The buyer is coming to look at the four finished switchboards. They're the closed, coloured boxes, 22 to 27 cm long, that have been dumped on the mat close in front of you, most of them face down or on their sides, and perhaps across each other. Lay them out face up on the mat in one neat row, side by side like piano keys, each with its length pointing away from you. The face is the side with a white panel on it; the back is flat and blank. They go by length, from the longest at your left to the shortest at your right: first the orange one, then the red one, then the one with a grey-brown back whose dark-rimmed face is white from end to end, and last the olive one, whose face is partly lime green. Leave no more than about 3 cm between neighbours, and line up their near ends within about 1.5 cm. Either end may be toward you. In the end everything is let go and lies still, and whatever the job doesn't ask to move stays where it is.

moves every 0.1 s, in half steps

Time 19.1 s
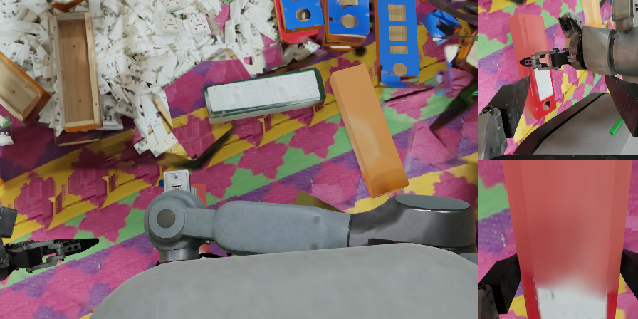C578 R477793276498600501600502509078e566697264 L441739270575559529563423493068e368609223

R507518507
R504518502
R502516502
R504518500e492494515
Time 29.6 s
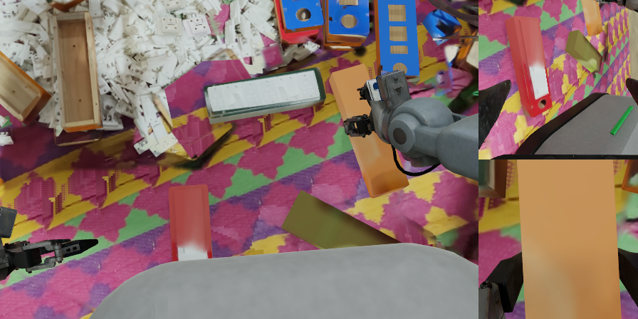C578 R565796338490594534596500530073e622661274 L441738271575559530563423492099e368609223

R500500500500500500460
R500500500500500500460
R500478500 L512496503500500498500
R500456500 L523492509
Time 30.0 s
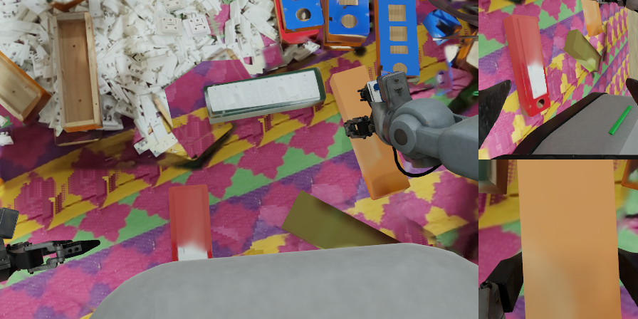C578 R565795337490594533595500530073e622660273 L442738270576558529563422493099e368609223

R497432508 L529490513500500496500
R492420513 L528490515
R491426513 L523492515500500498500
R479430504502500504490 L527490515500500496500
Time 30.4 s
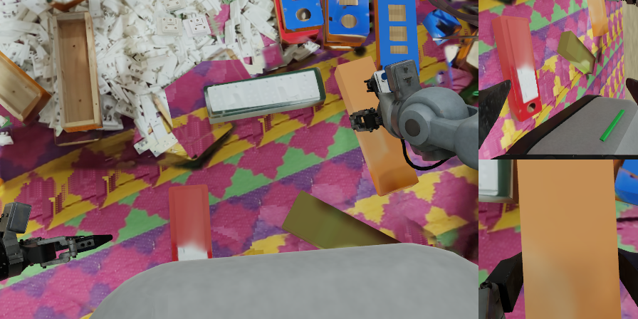C578 R565781337490594533596500529073e628653271 L447737272577557529561421494099e367612220

R468430496499500506490 L528490517501500494500
R462428496501500508490 L528490515501500494500
R454432493501500510490 L526490517501500494500
R447440486499498512490 L527490515501502494500
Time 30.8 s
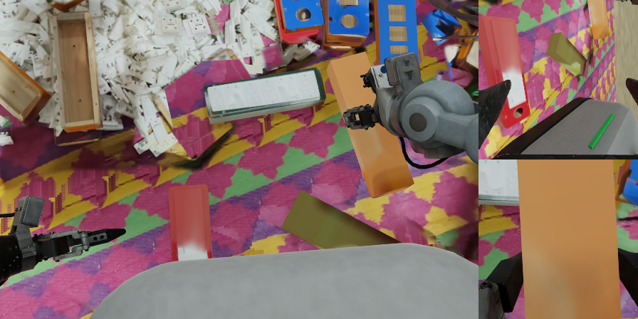C578 R560770334486594532596504529073e632648269 L452736274579554528557418495099e367617216

R441444483498498514490 L524490517503500494500
R462460494501500510490 L516492516
R461464492500500514490 L521492514501500494500
R449460484498500522490 L530488515499502490500
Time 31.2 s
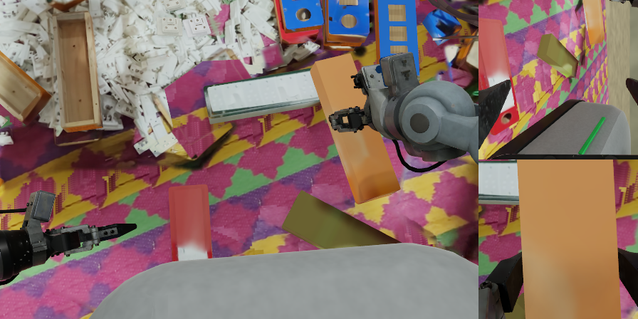C578 R551763330478593530595513529073e633646267 L457734276582550528554416495099e368622211

R453464485498500520490 L522490519501500492500
R455466485495500526490 L522490523501500492500
R446464480492500535490 L532490522501500490500
R442462479494500538490 L538490524501498488500
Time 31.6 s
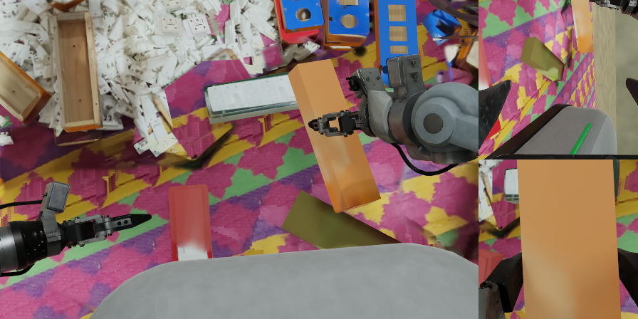C578 R540756325459588525590534529073e636644264 L464732279586544527547412495099e370632205

R442464478494500538490 L536492520499500488500
R442466476492500537490 L536494520499500488500
R444468478492500537490 L536492520499500488500
R444468480492500537490 L538494518499500490500
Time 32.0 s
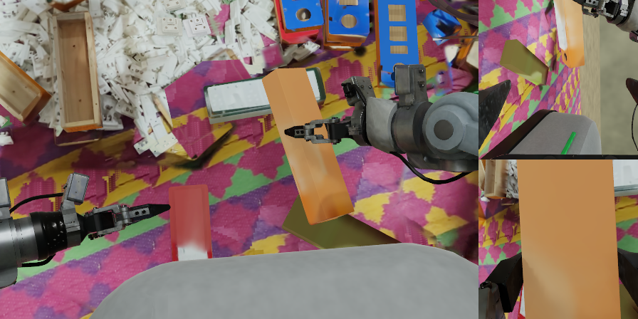C578 R526748318433572519574562526073e637644261 L473730282590535526537407496099e374645201

R444470478492500537490 L538496518499500490500e511536513
R440470477492500537490 L534498516499500492500e506528521
R438470475492500537490e491536491 L528500515499500494500
R440470475492500537490e487540491 L525502513499500494500
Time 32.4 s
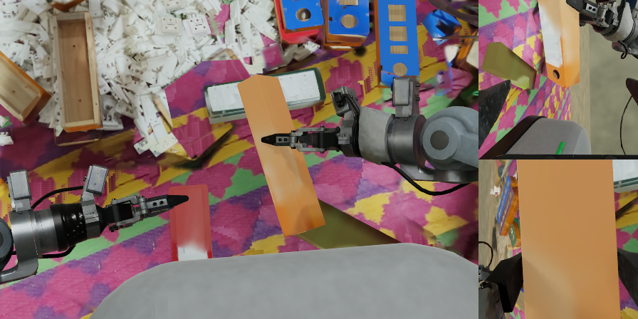C578 R516743313418555515557579523073e636648260 L480729285592530526532405497099e376651203

R440470475492500539490 L521504510
R440470477492500539490 L517506508500500498500e500508520
R440470477492500537490 L515506506e495500524
R452476481492500537490 L511508505
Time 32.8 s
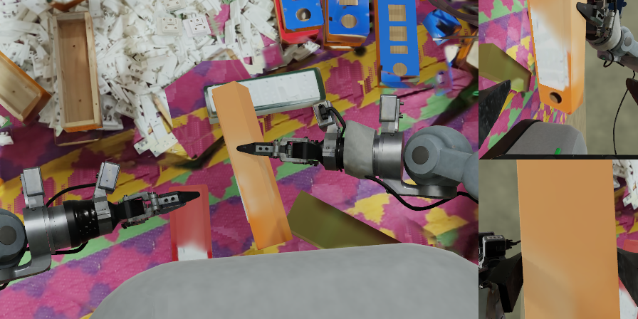C578 R504737307406531512533593518073e632656260 L484730286593527526529404498099e377654206

R463480486490500539490 L509506505
R475490491490500537490 L511506505
R481492494492500537490 L511506505
R483494494490500537490e453564493 L513506506e498500520
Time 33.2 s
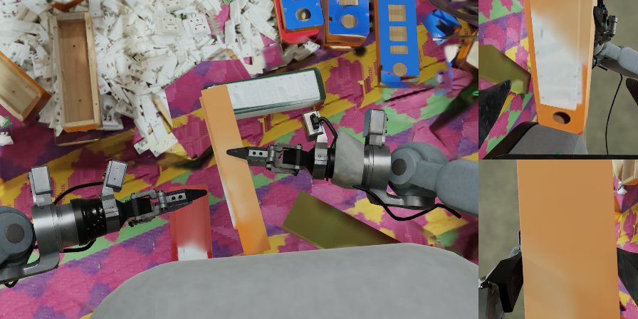C578 R497733304401504510505599512073e624667262 L487730287593527526529404498099e378657206

R483494494490500537490e447566490 L511506505e495498524
R482492498492502533490 L510508503
R482492498493500527490 L511508505
R482490498493500523490 L513508508
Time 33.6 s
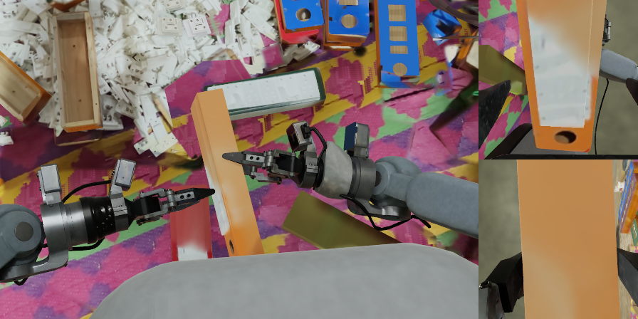C578 R493732302403479510479598505073e614679261 L490731288593527526529404498099e378658209

R482490498496500518490 L511506507
R488494499499500510490 L506506503e496496518
R490492499499500506490 L504506502e494492519
R488490497499500506490 L504506502
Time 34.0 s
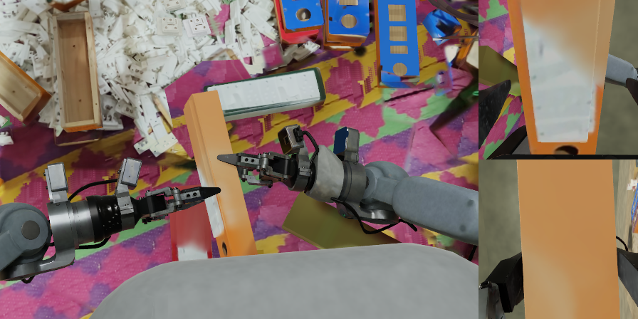C578 R491731301404473510473596503073e609682260 L492732288593527525529404498099e378658211

R486486496499500506490e491512487 L506504505
R490488499e493510487 L504504504
R495490506 L506504505
R498490504 L509506505
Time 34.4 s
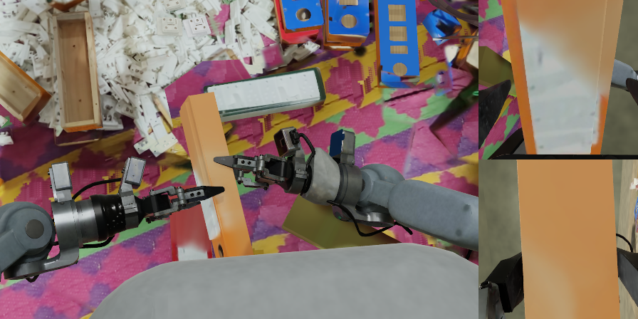C578 R490731300405472510472596503073e609684259 L493732289593527525529404498099e378659212

R498492504 L506506505e498500514
R498492504 L500504504e496496514
R498492504 L496504502
R498492502 L498502502
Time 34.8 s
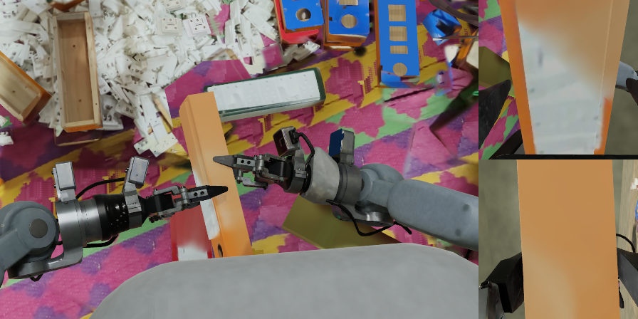C578 R490730300405472510472596503073e608684259 L495733289593527525529404498099e378659213

R500494502 L498502504
R500496502 L498502504
L498502502
hold
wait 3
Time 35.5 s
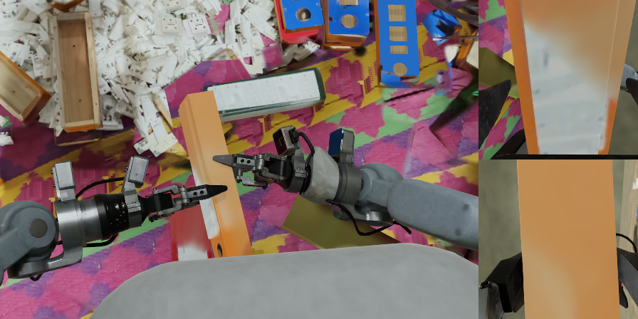C578 R489730300405471510471596503073e608684259 L494733289593528526529404497099e378659213

L498500500500500500460
L498500500500500500460
L500500500500500500460
L500500500500500498460
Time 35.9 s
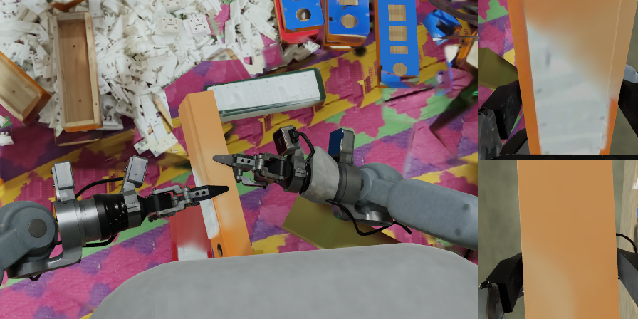C578 R489730300405471510471596503073e608684259 L494733289593528526529404497073e378659213

L500498500500500498460
L502498500500500500460
hold
hold
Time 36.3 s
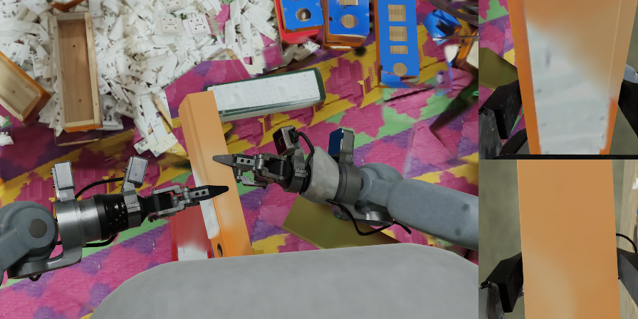C578 R489730300405471510471596503073e608684259 L494733289593528526529404498073e378659213

hold
hold
R500500500500502502525
R500500500500502502525
R498502500500500500521
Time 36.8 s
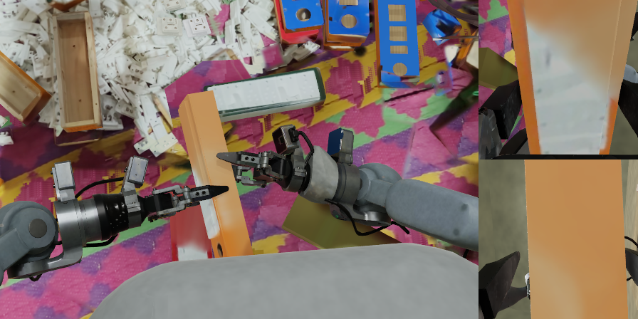C578 R489728301406469511469595503090e608684259 L494733289592528526530405498073e378659213

R500510496498500496507
R500508496
R502504496
R500504498
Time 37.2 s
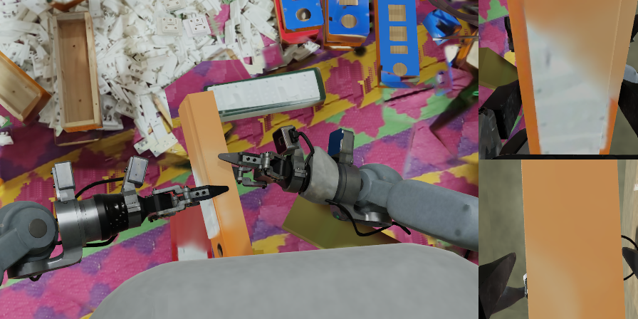C578 R489729301405470511470595503096e609684259 L494733289592528526530405498073e378659213

R521510496
R539514494
R559524492
R567526491500498498500
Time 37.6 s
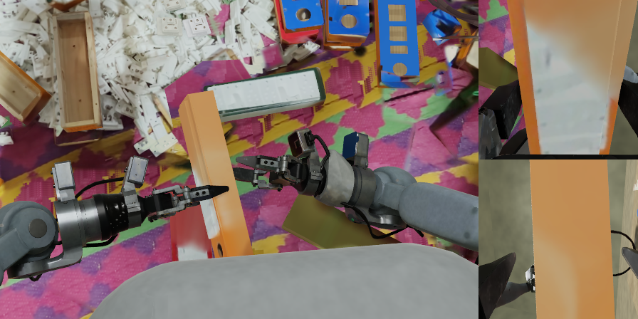C578 R498731299405470511470595503096e611682258 L494733289592528526530404498073e378659213

R547522495
R545526493508498487500e523486489 L487516492499500508490
R554528484514494479500e538474486 L475532485496500516490e485472508
R545518497510498485500 L481524488496500514490e487476511
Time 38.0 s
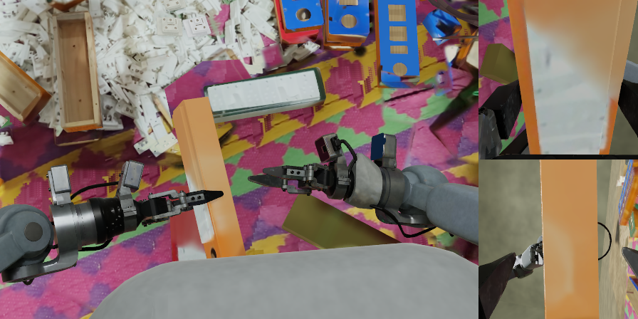C578 R508737297403479506479597508096e616679256 L491737287590534525536407499073e377656214

R537516494512496483500 L479526486496502520490
R542524481519490476500 L468540480493502531490
R558532482521490470500 L458548475492502537490
R552532482521492472500 L463544474492504535490
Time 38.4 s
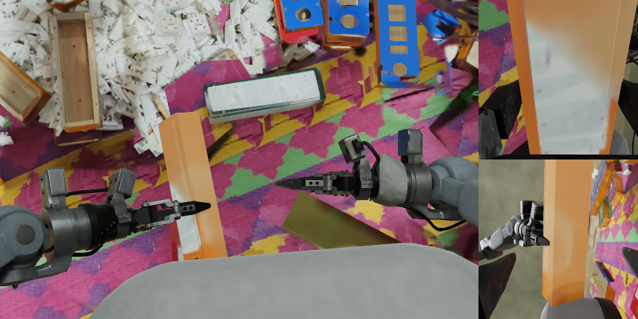C578 R518743294400496499496598520096e623671256 L483746283580556522556417503073e374650214

R551530477521490472500 L465544472492504535490
R551532475521490472500 L465544474492502537490
R551530479521492472500e536460480 L465544474492502537490
R549532475519490472500e533460477 L465544474492502535490
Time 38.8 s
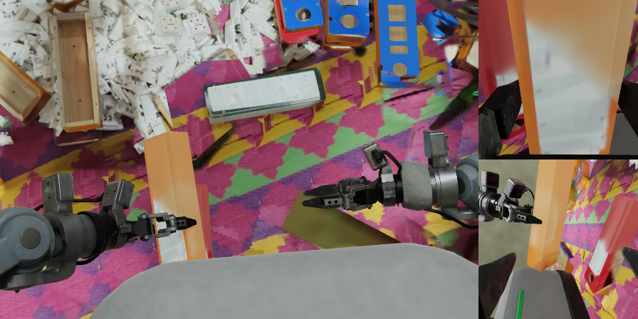C578 R527750289401516493513593534096e630664254 L476755278564575517575434506073e373648215

R547530477521492472500 L464546476490502535490
R547532477521492472500 L467546474490504535490
R547532473521490472500 L466544476492504535490
R545534473521490472500 L464546476492502537490
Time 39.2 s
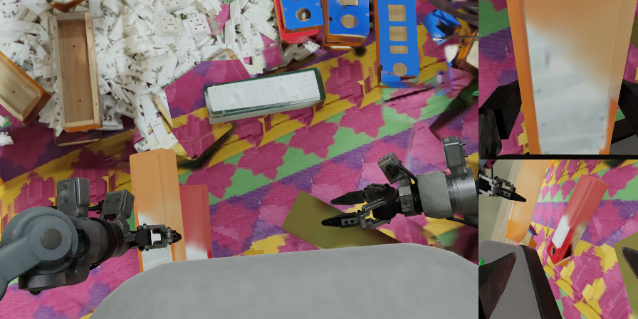C578 R539759283409541491531580551096e636654250 L466766273538592510592461509073e376654216

R543534475519490472500 L466548476492502537490
R543536475519490472500 L468550476492502535490e525550525
R541538474521492472500 L466554476492502537490e531552528
R541540474521492472500 L460558479490502539490
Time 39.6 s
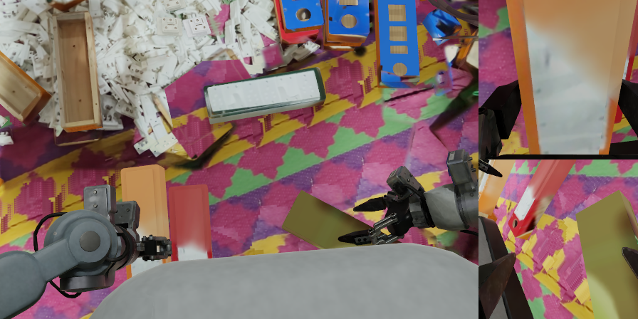C578 R549768279421561493543563565096e640647247 L459776268512599503599488509073e381664220

R529534475519490474500 L472558483493502529490
R520528484519490474500 L475558487496502520490
R511518487519490474500 L479548492497500512490
R508514487519490472500 L484538498499500506490
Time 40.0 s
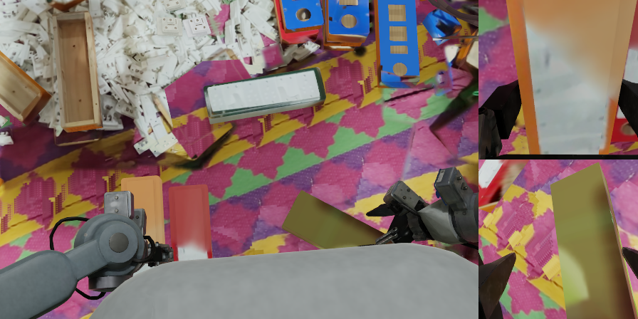C578 R555775277436577499549542576096e642643245 L456785266501600500600498508073e387672222

R503512488519490472500 L488530501
R501512488519490474500 L490528497e504504515
R501514490519490474500e500506486 L492528497e504506517
R501516490519492474500e497514488 L492528501
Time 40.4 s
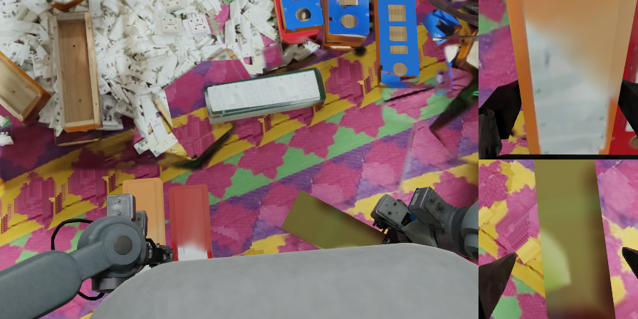C578 R558779275454589507550519584096e642643244 L456791265501600501600499508073e388673224

R493506493511496487500 L492518501
R491504493509494489500 L490516501
R502512498512494483500 L492516501
R493510493512494485500 L492518501
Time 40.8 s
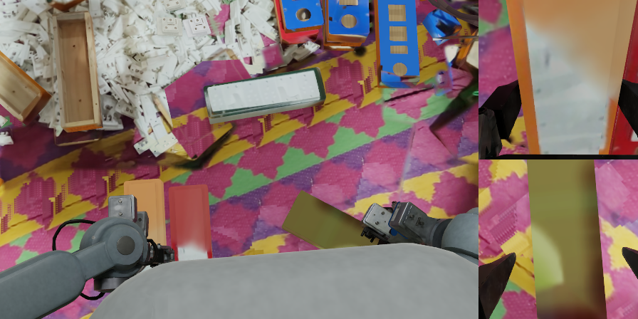C578 R558781275463592513549507587096e642645243 L456793265501600501600499508073e389674224

R495512493507496489500 L492518501
R492512495503498494500 L492518501e502502514
R496512500502498496500 L492518501e502502516
R500510500 L492514501
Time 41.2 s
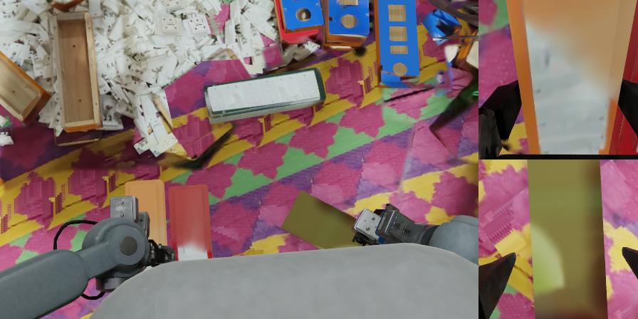C578 R557784275468593516547501588096e640649244 L456796266501600501600499508073e389675226

R500504498 L492508499
L492504501
L492502501
L492502501
L492502501
L492502501
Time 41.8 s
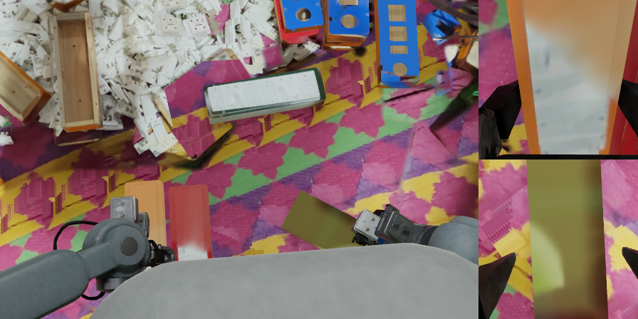C578 R557784275469594516547501588096e640649244 L456797265501600500600499508073e389675226

L494502501
hold
hold
hold
hold
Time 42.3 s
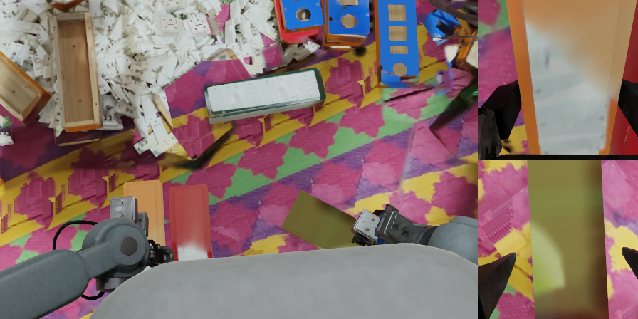C578 R557784275469594516547501588096e640649244 L455797266500600501600500508073e389675226

R500510500502500500506 L500500500500500500514
R500518502502500500506 L500500500500500500510
R500522500 L500486500500500500508
R500522502 L500472498
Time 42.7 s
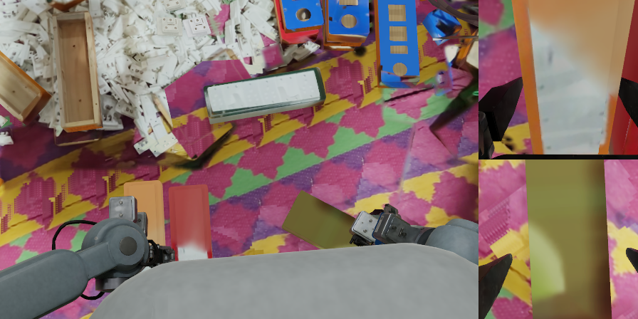C578 R556786275468593517547500589101e639651244 L455796266500600501600500508080e389675226

R500522502 L504456500
R500522502 L504448502
R500520502 L506450503
R500516500 L506458501
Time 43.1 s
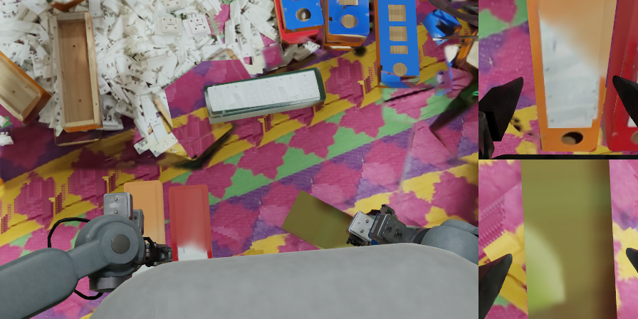C578 R556791275469593517547500588101e638654245 L455786266500600501600500508080e386671226

R500514500 L506466501
R500508500 L504480500
R500510500 L502484500
R500512500 L502482498
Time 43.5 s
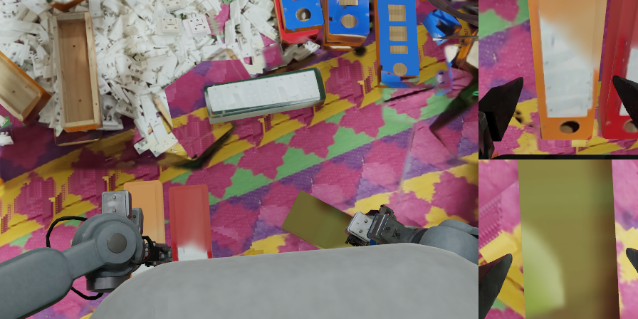C578 R556793275469593517547500588101e637656245 L455782266500600501600500508080e385669226

R500512500 L502480500
R500510500 L502482500e493490511
R500512500 L502490500e495492511
R498514500
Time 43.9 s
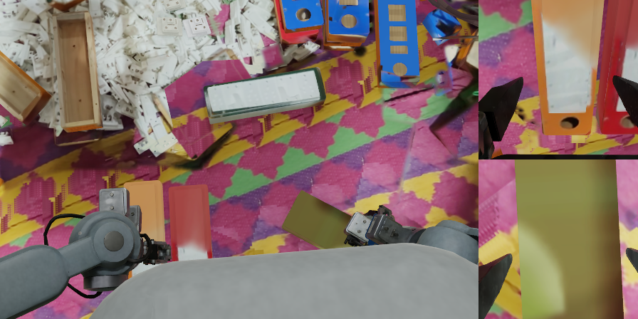C578 R555795275469593517547500588101e636657245 L455780266500600501600500508080e383668227

R498514500 L502500496
R500508500 L502500496
L502500496
L502500496
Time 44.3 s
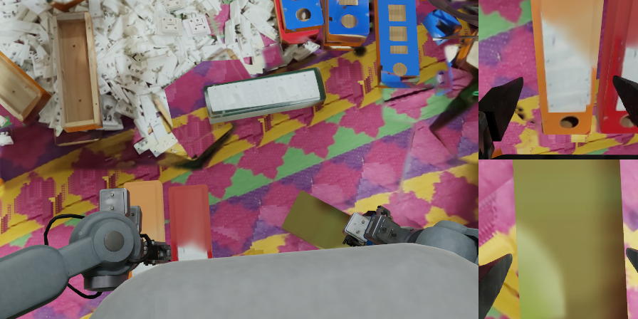C578 R555796275469593517547500588101e636658245 L455780266500600501600500508080e383667227

hold
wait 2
R500500500500500500460 L500500500498500500521
R500500500500500500460 L500500500498500500521
R500500500500500500460 L498500504500500502515
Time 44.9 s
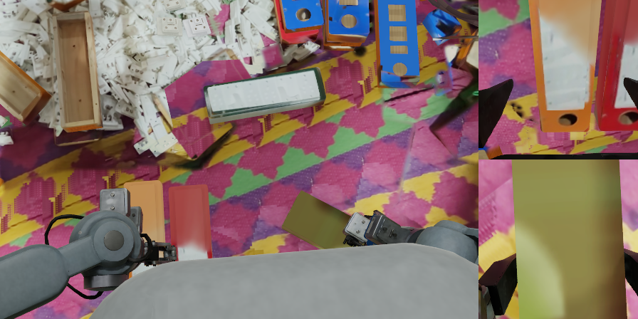C578 R555796275469593517547500588081e636658245 L455779265500600500600500508097e383667227

R500500500498500500460 L498500502500500502505
R500500500498500500460
R500500500500500500460
hold
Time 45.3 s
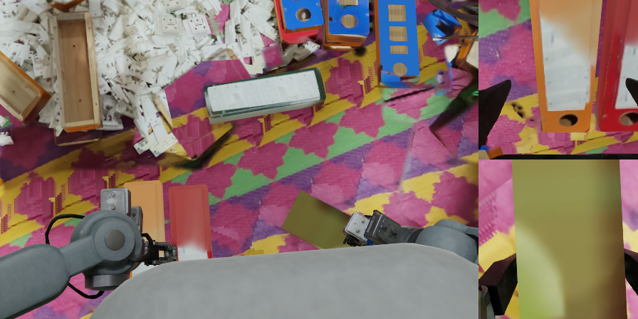C578 R555796275469594516546500589081e635658245 L455779266500600500600500508099e384668227

R500482500 L509488509505498492500
R500462500 L518478518508498485500
R491440505 L520470520511496477500
R481426512500500504490 L522468521513496471500
